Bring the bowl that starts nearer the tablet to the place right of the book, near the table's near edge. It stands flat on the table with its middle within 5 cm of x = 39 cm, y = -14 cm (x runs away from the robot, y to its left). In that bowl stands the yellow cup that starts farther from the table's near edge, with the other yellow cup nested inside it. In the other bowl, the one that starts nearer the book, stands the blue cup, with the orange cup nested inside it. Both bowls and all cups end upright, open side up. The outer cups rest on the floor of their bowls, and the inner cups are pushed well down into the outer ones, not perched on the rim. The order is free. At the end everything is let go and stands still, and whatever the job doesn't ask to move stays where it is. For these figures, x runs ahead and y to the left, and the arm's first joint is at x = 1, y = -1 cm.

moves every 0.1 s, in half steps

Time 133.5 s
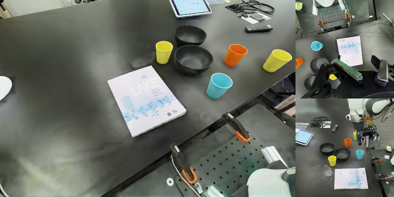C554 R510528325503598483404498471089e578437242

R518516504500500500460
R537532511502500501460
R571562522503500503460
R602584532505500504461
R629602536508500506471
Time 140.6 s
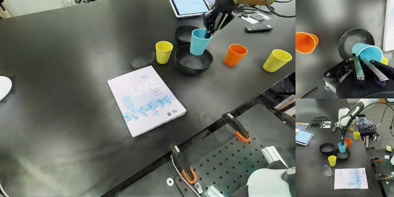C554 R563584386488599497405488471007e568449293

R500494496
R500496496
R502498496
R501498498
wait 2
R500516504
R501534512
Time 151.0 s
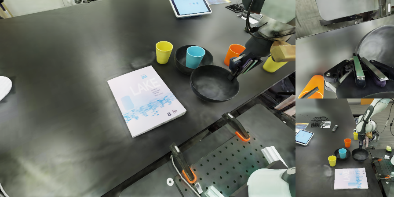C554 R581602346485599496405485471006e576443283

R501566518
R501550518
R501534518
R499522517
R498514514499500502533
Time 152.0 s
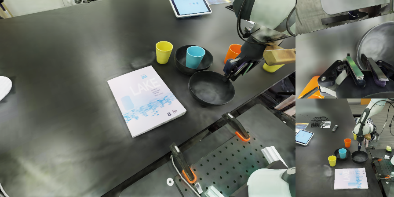C554 R583605350487599497406486470038e575446289

R532376539
R545372560
R564398585
R581428601494502499500
R595464615491502496500
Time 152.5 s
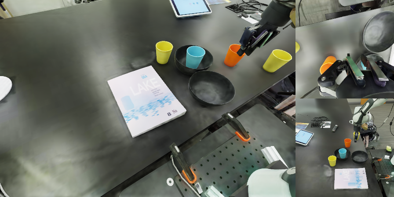C554 R593585366484599500406485470038e579443282

R602494622489500495500
R604524623489498495500
R601544624489498495500
R585560608488498497500
R566568595490498498500
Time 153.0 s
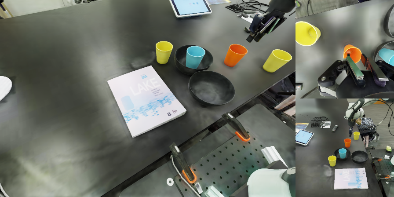C554 R611587387488599500405488471038e581452298

R539566567491498500500
R519560544493498501500
R506538525492498503500
R500518513494500504500
R499502506
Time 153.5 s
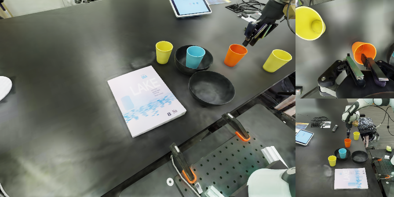C554 R615596394489599498405489470038e583461308

R497496501
R496494498496500505500
R495496496496500505500
R497498497
hold
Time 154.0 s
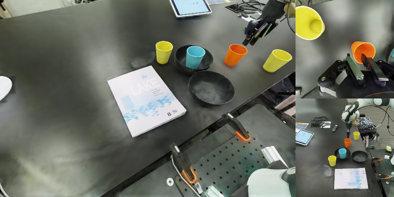C554 R615596394487599497405487471038e583461309

hold
hold
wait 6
R501518503503500497500
R500536504506500496500
R497550505506500496500
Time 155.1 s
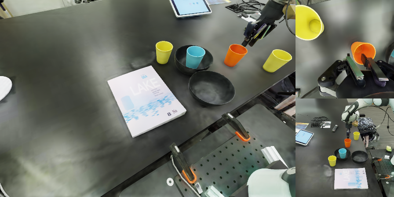C554 R614598394487599496405487471038e583462309

R497558503
R499550502503500497462
R502538501503500497462
R503520503505500498464
R505508509505502498473
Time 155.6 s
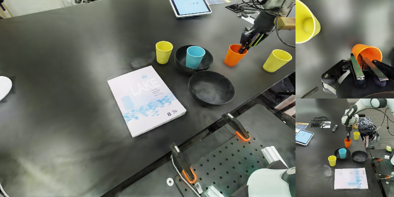C554 R614606393487599496406487470013e583466313

R505500509505502498483
R505498509505502498492
R502474505503500499494
R500450504498500499495
R477408498498500499495
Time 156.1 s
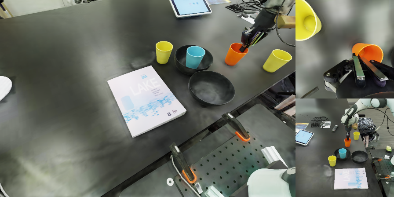C554 R614604395487599497406487470006e583465312

R453370487
R415354474
R384352459
R357374442495504496495
R343398429495504496495
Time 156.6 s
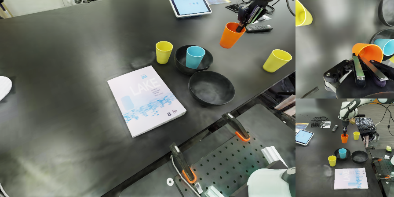C554 R595581397486599498406486469006e578454301

R341426424495504496495
R342446422495504496495
R361472429495504496495
R382494436
R424514449
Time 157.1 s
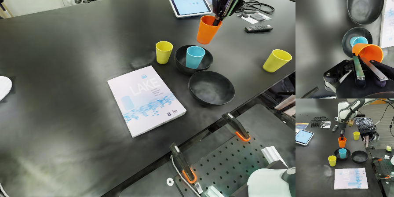C554 R566574389485599495406485469006e572447290

R458530463500504496495
R488524473503504495495
R502516481503504495495
R504508486503504495495
R503504488
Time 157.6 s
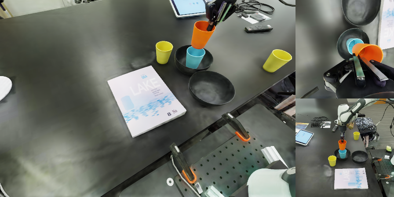C554 R562577386486599495406485469006e571447290

R503502488
R503502488
R501502487
R501498489
R502494492
